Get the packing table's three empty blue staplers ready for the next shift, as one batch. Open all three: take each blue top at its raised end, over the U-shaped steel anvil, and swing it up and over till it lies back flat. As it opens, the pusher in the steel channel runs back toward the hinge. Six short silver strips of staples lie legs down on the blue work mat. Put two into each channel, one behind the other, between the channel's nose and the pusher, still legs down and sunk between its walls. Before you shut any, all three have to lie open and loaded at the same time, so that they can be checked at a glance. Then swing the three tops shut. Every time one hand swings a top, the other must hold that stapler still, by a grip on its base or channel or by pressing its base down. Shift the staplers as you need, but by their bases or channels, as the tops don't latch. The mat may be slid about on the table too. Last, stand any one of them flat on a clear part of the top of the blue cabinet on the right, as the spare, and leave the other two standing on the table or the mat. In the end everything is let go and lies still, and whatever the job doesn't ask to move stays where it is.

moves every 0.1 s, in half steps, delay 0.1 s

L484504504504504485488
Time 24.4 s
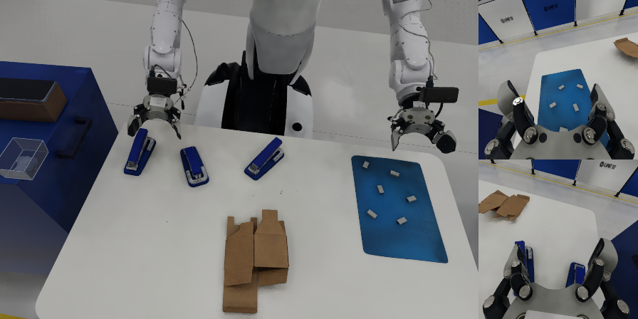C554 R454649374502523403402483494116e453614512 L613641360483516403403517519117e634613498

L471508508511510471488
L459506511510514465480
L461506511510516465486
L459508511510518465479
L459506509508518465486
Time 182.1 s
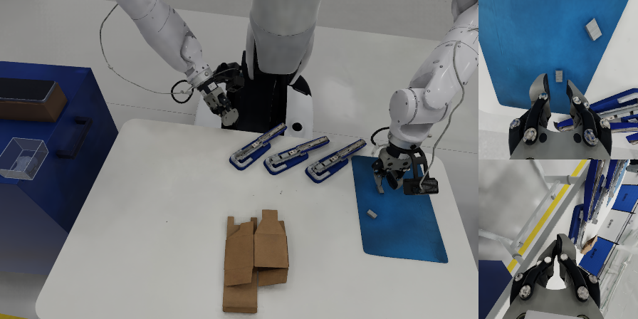C554 R503677416557563448547423458000e435566434 L606678362502598479400500493027e647582432

L500514500
L500510500
L500508502
L500506502
hold
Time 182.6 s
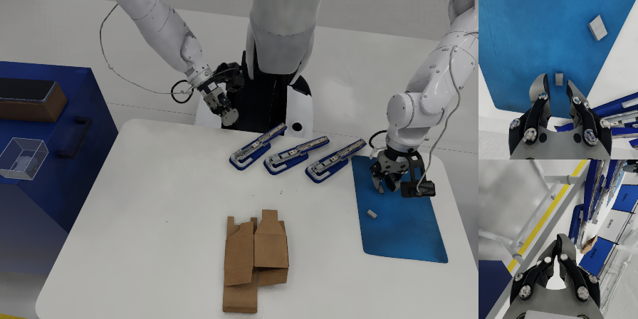C554 R503677416557563448547423458000e435566434 L606681362502598479400500493027e646583432

hold
hold
L500500500500502500473
L500500500500502500473
L502500500500500500485
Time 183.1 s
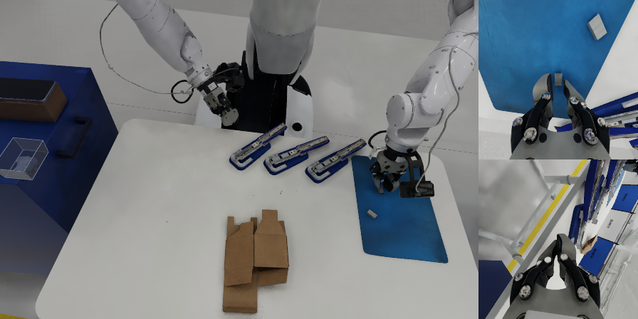C554 R503677416557563448547423458000e435566434 L605681362501598479400500494014e646584432

L502500500500500500491
L502500500500500500491
L502500500500500500491
L502484500
L502468500
L474458503500508500491
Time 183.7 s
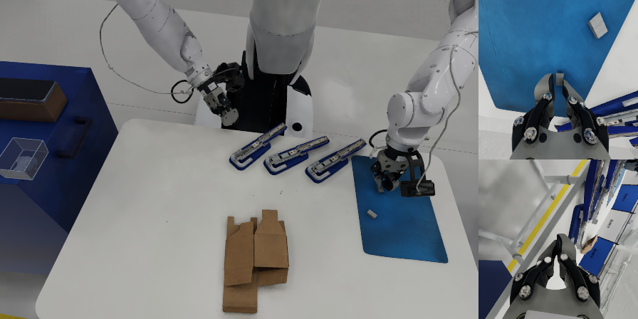C554 R503677416557563448547423458000e435566434 L606681362501598480400500494011e646583432

L449458508500516502491
L429468514500520502491
L425476515498520502491
L427480517500518502491
L429482516500518500491
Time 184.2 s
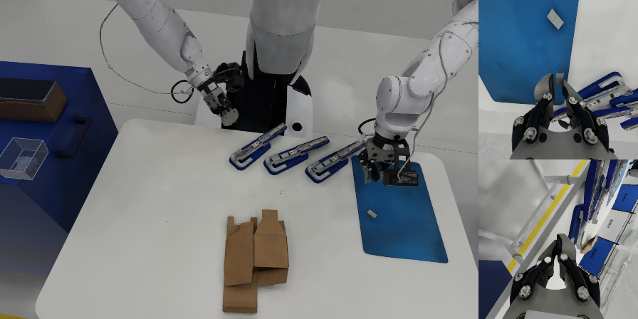C554 R503677416557563448547423458000e435566434 L593672365498598480400499506011e646581430

L427484517498518500491e476512489
L422484519500520502491e475516489
L447492514502512504491
L447492512500512502491
L439492515498516500491
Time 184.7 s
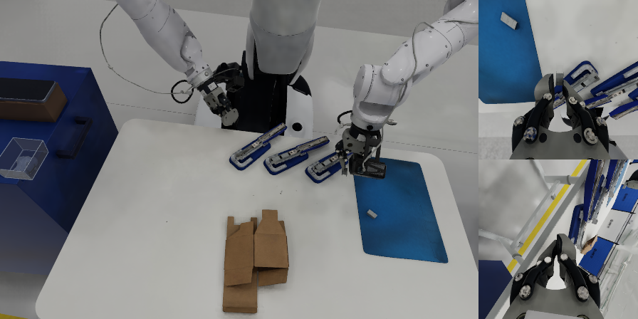C554 R503677416557563448547423458000e435566434 L578669369495598480402499520011e640582426

L422488521498520502491
L449490512500512502491
L451490512500512500491
L439490513498516500491
L424490519498520502491
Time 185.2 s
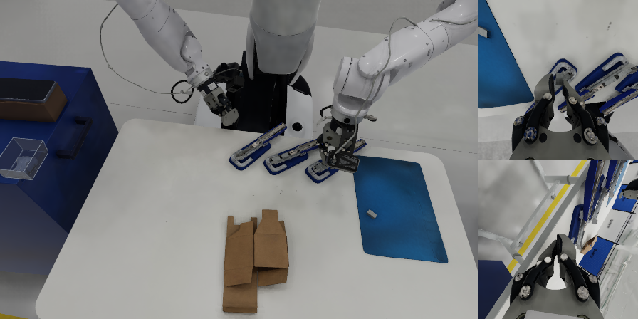C554 R503677416557563448547423458000e435566434 L566668372493598480405499530011e635583423

L451494512500512502491e473512493
L451494512500512500491e471514493
L437494516498514500491
L420492522498520502491
L451496514500512502491
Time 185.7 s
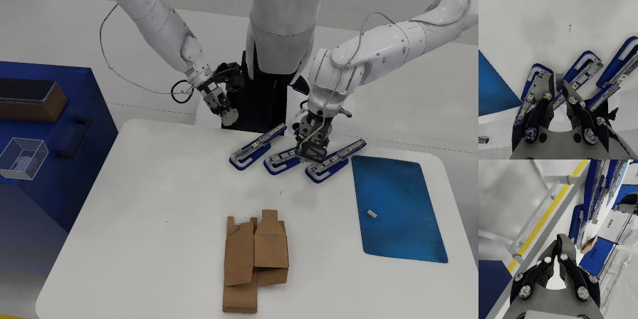C554 R503677416557563448547423458000e435566434 L551666375489597480410499543011e627585420

L453496510498512500491
L441496513498516500491
L422494521498520502491
L453496510498512500491e468512498
L453496512498512500491e466512500
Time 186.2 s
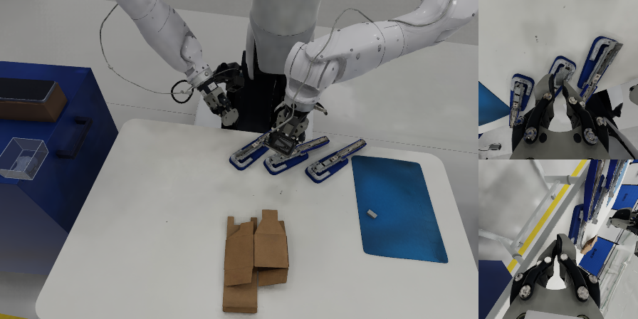C554 R503677416557563448547423458000e435566434 L535665379485597480417499556011e616586417

L440500517500514502491
L424500523498518502491
L432502518498516500491
L437502514498516500491
L447502508496512500491
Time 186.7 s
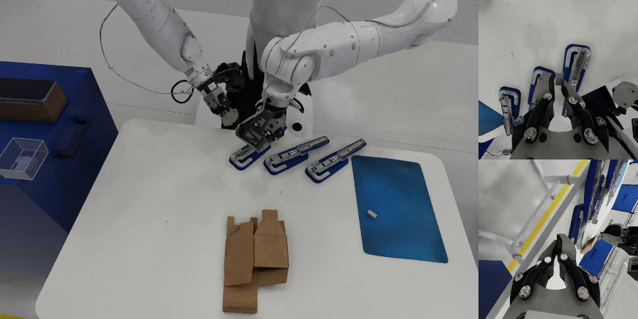C554 R503677416557563448547423458000e435566434 L520665384482597482425499566011e605588417

L470500506498506500491
L476504505498506500491
L476508505498506500491
L475508507498508500491
L479508507500506500491
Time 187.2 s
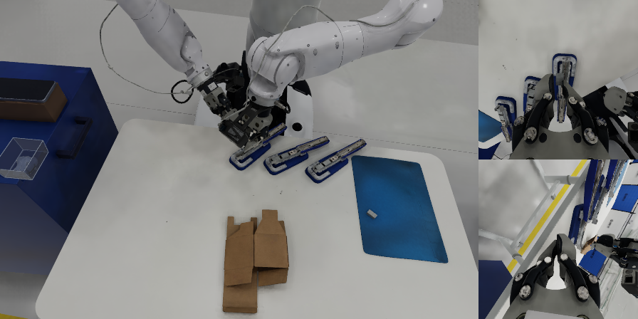C554 R503677416557563448547423458000e435566434 L513666385481596481429500570011e599588417

L485506506
L490508503500502502491
L494514503
L496516502
L497514504500502500491
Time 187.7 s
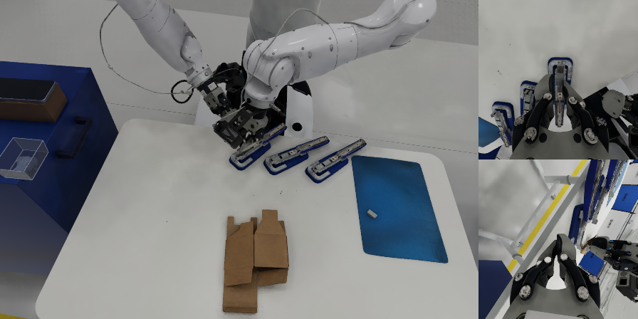C554 R503677416557563448547423458000e435566434 L510669385480596481431500572011e596589418

L496508502
L498504502
hold
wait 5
L496500502
L496502502498498498491
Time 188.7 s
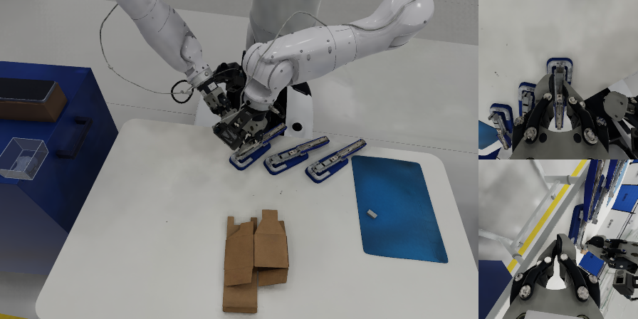C554 R503677416557563448547423458000e435566434 L509670386480596481432500573011e595590418

L498504502
L500508502
L502510498
L502510498
L502510500
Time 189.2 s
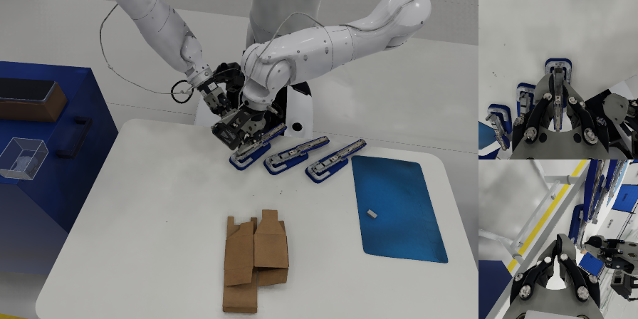C554 R503677416557563448547423458000e435566434 L509672386480596480431501572010e594590419

L502510500
L502510500
L502510500
L502510502
L504508502
